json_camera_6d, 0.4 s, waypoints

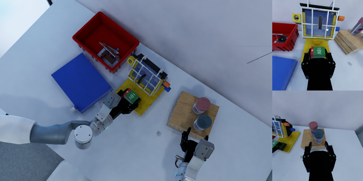R 216 159 876, 37 -60 71, 90 42 -12, 60. L -17 23 1001, 64 -54 55, 74 62 -25, 55. Camera 1030, 0 -29 -96
{"right": {"position": [0.216, 0.159, 0.876], "rotation": [0.226, -0.680, -0.697, 0.899, 0.421, -0.119], "gripper": 0.060}, "left": {"position": [-0.017, 0.023, 1.001], "rotation": [0.203, -0.568, -0.797, 0.744, 0.619, -0.252], "gripper": 0.055}}

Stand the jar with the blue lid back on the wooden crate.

{"right": {"position": [0.209, 0.169, 0.865], "rotation": [0.226, -0.679, -0.698, 0.898, 0.423, -0.121], "gripper": 0.060}, "left": {"position": [-0.018, 0.026, 1.010], "rotation": [0.218, -0.575, -0.789, 0.741, 0.623, -0.249], "gripper": 0.017}}
